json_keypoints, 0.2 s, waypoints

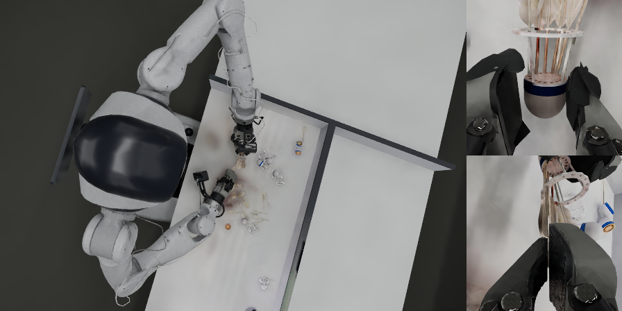R 269 44 81, 22 92 -33, 54 17 82, 0. L 285 140 63, 16 -71 -69, -97 -25 3, 24. Camera 298 -16 1462, -3 9 -100, 96 27 0
{"right": {"points": [242.7, -66.6, 120.1, 263.2, 42.0, 72.3, 274.0, 45.3, 88.7]}, "left": {"points": [265.3, 225.2, 145.7, 263.5, 134.7, 64.0, 306.3, 145.8, 62.7]}}

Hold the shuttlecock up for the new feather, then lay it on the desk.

{"right": {"points": [243.3, -57.3, 118.0, 263.7, 51.3, 70.3, 274.5, 54.7, 86.8]}, "left": {"points": [265.2, 225.4, 145.6, 266.7, 135.7, 63.8, 303.0, 145.1, 62.7]}}
